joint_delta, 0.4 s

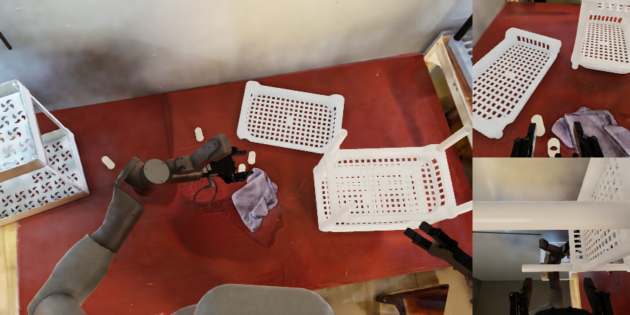R joints -77 42 52 -103 101 58 63, 215 -367 226, 64 76 0, 0 0 -100, 69. L joints -21 33 38 -99 -17 27 -44, 420 -12 90, 22 -83 -50, -97 -26 0, 49. Camera 106 21 1084, 31 -1 -95, -4 -100 0

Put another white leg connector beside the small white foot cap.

R500500500500500500500501 L507498491496494501520501
